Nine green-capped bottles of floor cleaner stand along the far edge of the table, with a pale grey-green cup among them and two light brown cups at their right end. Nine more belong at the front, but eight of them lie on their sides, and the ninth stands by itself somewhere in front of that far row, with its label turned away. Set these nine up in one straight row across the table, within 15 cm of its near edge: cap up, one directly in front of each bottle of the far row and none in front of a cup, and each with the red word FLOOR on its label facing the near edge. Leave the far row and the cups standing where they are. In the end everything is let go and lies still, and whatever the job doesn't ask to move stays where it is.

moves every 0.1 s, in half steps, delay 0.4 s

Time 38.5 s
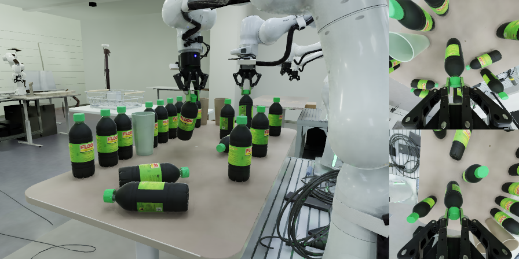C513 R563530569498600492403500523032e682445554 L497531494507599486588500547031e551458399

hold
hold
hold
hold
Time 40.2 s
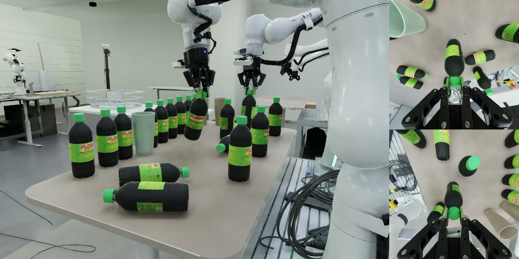C513 R568529565498600498425500566032e687446550 L508525488514598483574501567031e555455395

R520500486504538498490 L536488483498480495490
R520500486503538497490 L534492482497478493490
R519498489503538497490 L534494482498478495490
R519498489503538497490 L535492484498480495490
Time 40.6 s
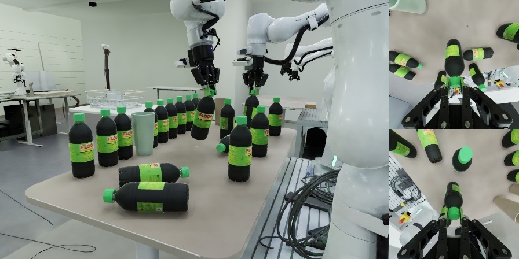C513 R572529562500600501450499586032e690446547 L516522484521596483562501579031e558452391

R518498487503538497490 L536492483498480495490
R520500486502538495490 L535496484497478493490
R521500488502538495490 L535500484499478492490
R519500489501538497490 L533502485499480492490
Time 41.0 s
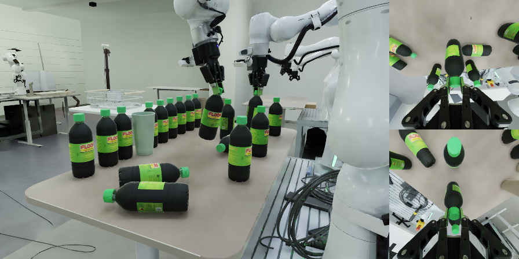C513 R575528559503600503473498596032e691447545 L522521481526595484551501586031e561450388

R519498489501538497490 L535502484499480494490
R519500489500538496490 L535506486499478494490
R519500489500538496490 L534508489499478494490
R517500490500538496490 L532510488499478494490
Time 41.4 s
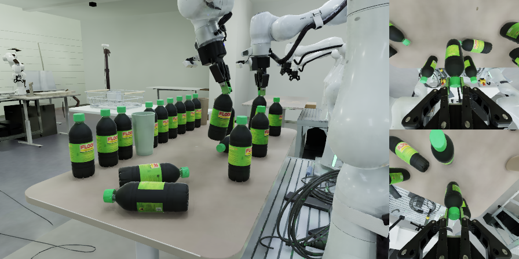C513 R579529556507600502501498600032e692447543 L529520477533593486537500593031e564448384

R519500489500538496490 L532512488499478494490
R518502487500538496490 L532512488501478493490
R517504490499540498490 L532514488501480493490
R518504492498540496490 L529516491501480493490
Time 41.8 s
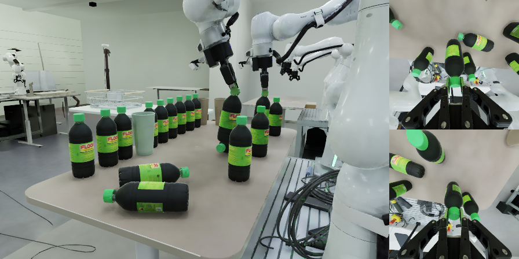C513 R583529554511599499530498595032e693447541 L536522474539592490523501597031e569446378

R518504492498538496490 L530516493501478493490
R516504491498538496490 L530516493501478493490
R516506491499538498490 L529516491501478493490
R517508494497538497490 L525520493501478493490
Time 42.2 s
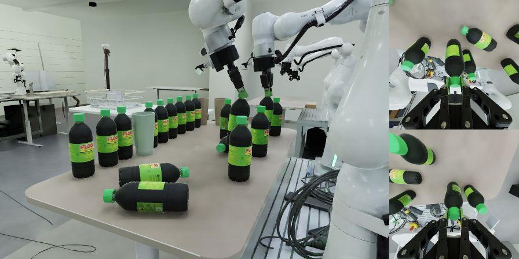C513 R586529552513599495556497583032e694448538 L542525472543590496509501600031e573445373

R515508495497538497490 L524522496501478493490
R512510497497538497490 L521522497501478493490
R512510497497536499490 L519522498503480492490
R507508497498522501490 L509514500502486495490
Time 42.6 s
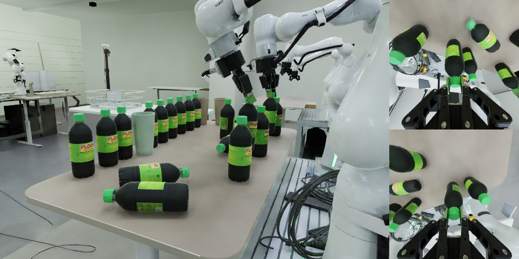C513 R589530550513599489577496563032e696449536 L548528470548588503493501600031e578444369

R504512500500512500490 L505512502501494497490
R500518500500508500490 L502510504
R501520502500508500490 L502516504
R501518502500508500490 L502516504501496497490
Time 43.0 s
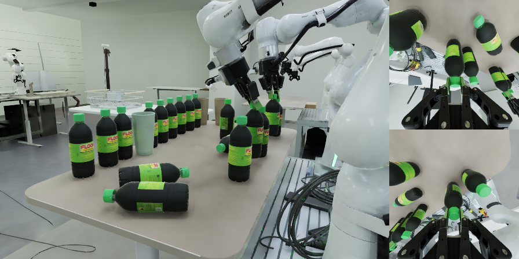C513 R591532549511598484590497544032e698450534 L551533469551586510481500598031e580444366

R501514502500506500490 L502512505
R500516500498506501490 L502512504
R501514502500506500490 L501512502
R501508502 L500506504
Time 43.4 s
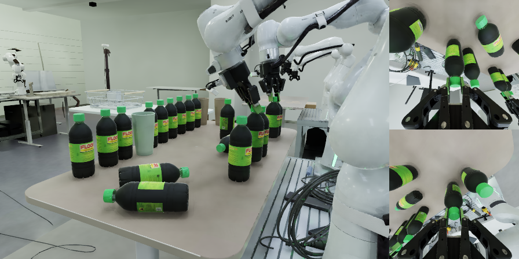C513 R591536549511598483592496538031e698450533 L552536469551586510480500598031e580444366

L501500506
L500500504
L502500504
L502500504
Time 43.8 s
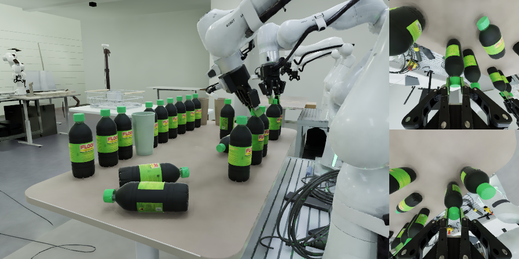C513 R591538549511598482593496535031e698450533 L552538469551586510479500598031e580444366

hold
hold
hold
R500500500500500500525 L501498502500498500526
R500500500500500500525 L500498500500498500526
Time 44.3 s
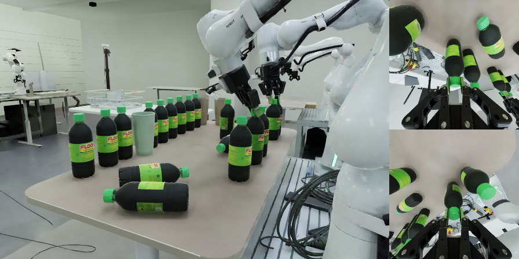C513 R591538549511598482594496535031e698450533 L552538469551585511479500598031e580444366

R500500500500500500525 L500498500500500500526
R502500499500500500516 L498500496500500500519
R501470497500498500507 L498476496500500500510
R498438496 L499452498
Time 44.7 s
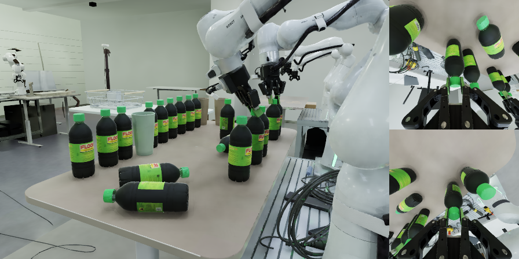C513 R591537549510598483594496535040e698450533 L552537470551585512478500598038e580444366

R489434485497482499500 L476446487499502503500
R480458476497468499500 L452464471498504505500
R478490481499476498500 L456486476
R475494483499480498500 L460496474497504503500
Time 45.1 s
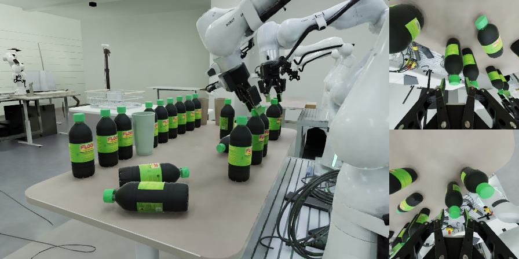C513 R591532549510598483593497536057e697450533 L552533470551585512478499598057e580444366

R473494475500474500500 L454506471497506503500
R471496469500474500500 L448506467
R469504470499474498500 L448508467499502503500
R465508472497472499500 L449512466498504505500
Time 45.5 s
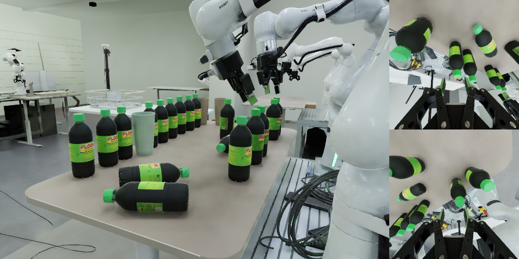C513 R587526545513598484585497552057e694448536 L544528465549587510480500598056e580444364

R464508470499476498500 L452510467500504504500
R464510468500474500500 L450512463499504503500
R465510467500470500500 L448514462498504505500
R466512469500476500500 L454512466
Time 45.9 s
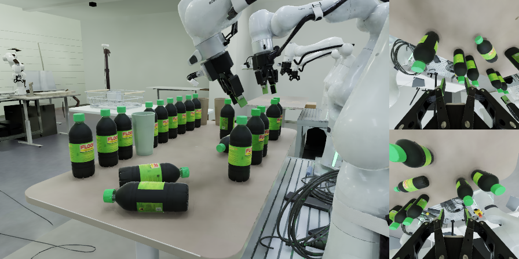C513 R581527539517598486573497569057e687446538 L533529458547588508483500599056e578444365

R464514468499476498500 L453512464499504503500
R464514468497472499500 L450514463
R467514467500474500500 L451512465499504503500
R464516468500474500500 L453514464
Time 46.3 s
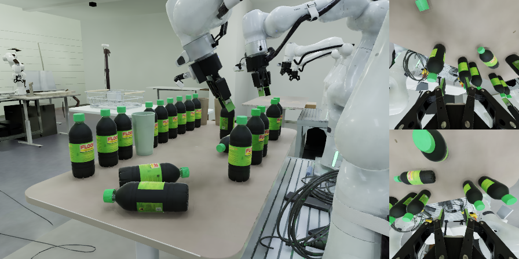C513 R574529531519598490559497581057e678445539 L522532450545589507485500599056e576444365

R464514468500472500500 L452514462500504504500
R465514467499476498500 L452512462
R464516468499476498500 L450514463500504504500
R464514468497472499500 L450514463498504505500
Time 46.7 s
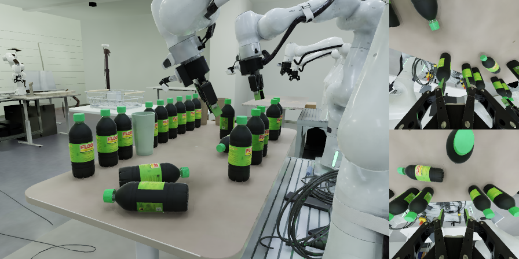C513 R567532526521598493542497591056e669444540 L513534443543590505487500599056e573444366

R465514467500474500500 L452514467
R465516467500474500500 L453514464499504503500
R464516468499472498500 L450516461499506503500
R465514467499476498500 L453514464
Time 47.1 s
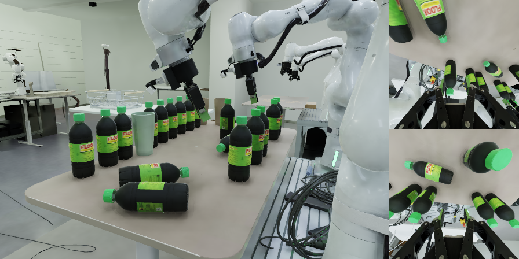C513 R560535519523597497523498597056e660445540 L503537435540591504490500599056e571444367

R464516468499474498500 L451514465500502504500
R463514466499470498500 L450514463500504504500
R467514467499476498500 L453512464500504504500
R465518467499476498500 L450514463
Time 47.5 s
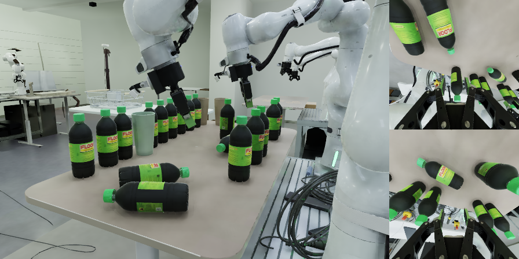C513 R553539512524597501505498600056e650447540 L493540427539592503492500600056e567445368

R464514470500472500500 L449514464500504504500
R468512468500476500500 L451514465
R467516467499474498500 L452514462500504504500
R462514469499470498500 L449514464498504505500
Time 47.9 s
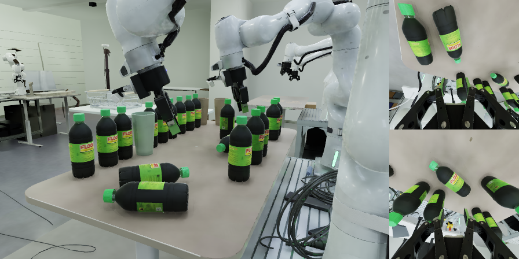C513 R545542505523597505483499599056e639451538 L482543419536593502494500600056e562446369

R465514467499476498500 L453514464
R467516467501476497500 L453516464499502503500
R464514470499472498500 L448514462500504504500
R468514468499476498500 L451512465
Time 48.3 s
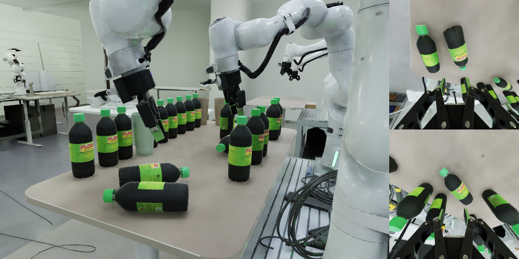C513 R538545498522597510464499593056e631455536 L472546411533594501496500600056e557447370

R470518468499476498500 L453516464501504502500
R466516469499470498500 L449516464499506503500
R469514470502474499500 L451516465
R472518473501476497500 L454518466500502504500
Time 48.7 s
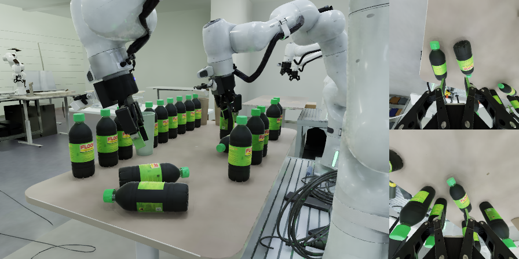C513 R533548492521597513450499586056e623460534 L464548404532595500498500600056e552449371

R475518478499476498500 L459516468500504504500
R475516478499478498500 L461516467
R484512485500486500500 L473512479
R491512491500488500500 L482516489501502502500
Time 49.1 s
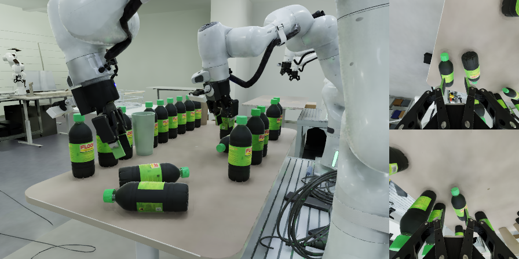C513 R527552486519597518434499575056e617466530 L454551397530596499501501600056e546451372

R495516498499488498500 L489518490
R494520496499490498500 L490522487
R496518495500492500500 L491520489501502502500
R496510495500494500500 L491514495
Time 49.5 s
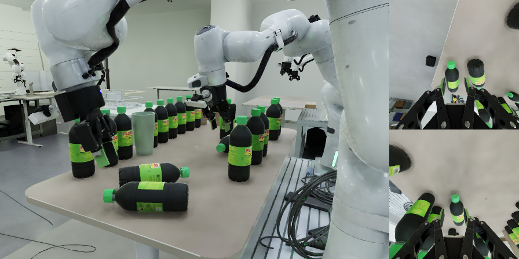C513 R523555483517597520425499566056e613470528 L448554392528596498502501600056e542453373

R498510496500494500500 L493512494
R497512497497494499500 L492514493
R497514497497494499500 L492516493
R497510497 L493510494
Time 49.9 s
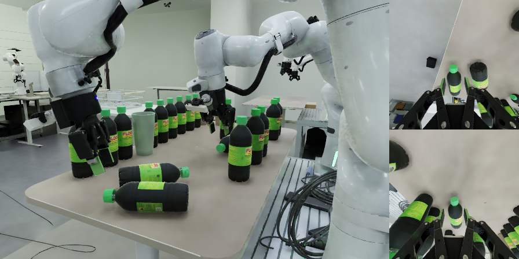C513 R522558483516596521422499562056e612471528 L447558390527596499503501600056e540454373

R499504498 L495504498
hold
hold
hold
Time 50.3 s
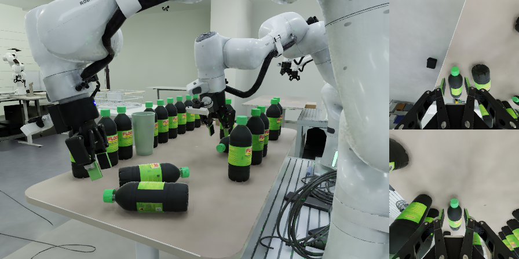C513 R522560483516597521420500559056e612471527 L446560389527596498503501600056e539455373

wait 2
R504530505500498500500 L507530501
R509558511 L513560500501502502500
R508568514 L516570501
R506556513 L513558500
R507546510 L513546500
R506534508501500502460 L509534500500500500460
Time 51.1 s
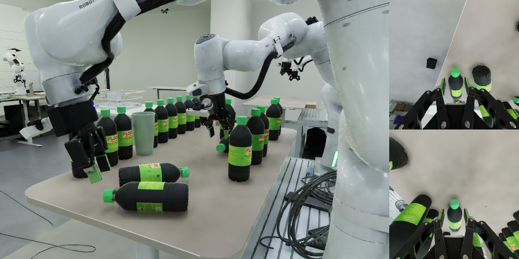C513 R523566483516596521419501558056e611472528 L447566389527596499504500600056e538455373

R502520504501500502460 L505520502500500500460
R498502501500500500460 L501500502500500500460
R500500500500500500460 L503498501500500500460
R500500500500500500468 L503498501500500500465
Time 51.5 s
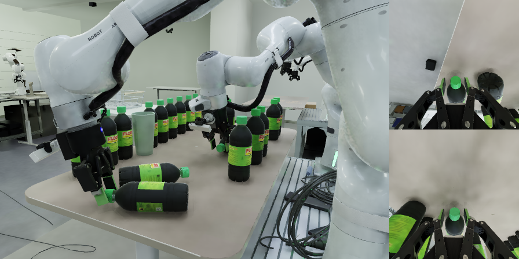C513 R524576486515597521419500558052e611472529 L449577388526596499504500600054e537456374

R500500500500500500470 L503498501500500500469
R506470508500500500470 L511470500500500500469
R511442515502500499470 L520440500500500500469
R511412539503512497490 L539412513498512496490
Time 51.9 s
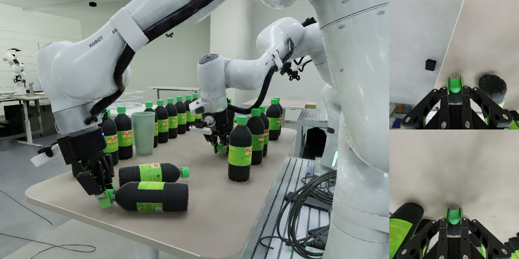C513 R524576486515597521419500558031e611471529 L449577389526597499504500600031e538456374

R507408554505524496490 L551408525497524493490
R506420567506534493490 L561418532496532491490
R514424569506536493490 L565424527499534492490
R531430567506536493490 L577430511499536492490
